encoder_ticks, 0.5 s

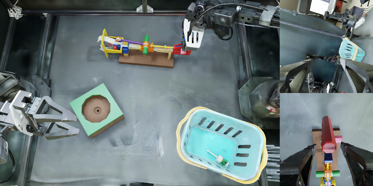R joints -33 2 17 1 67 153, 196 -152 130, 1 5 -100, -100 10 -1, 44. L joints -48 -39 44 87 33 -16, -161 152 374, -25 -96 -10, -23 16 -96, 60. Camera -248 -5 862, 32 2 -95, 2 -100 -2
1669,2075,2242,2064,2810,3784,44,1507,1602,2553,3041,2418,1871,60

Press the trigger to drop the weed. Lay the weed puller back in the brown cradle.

1663,2066,2254,2065,2807,3778,44,1509,1602,2551,3040,2417,1873,60
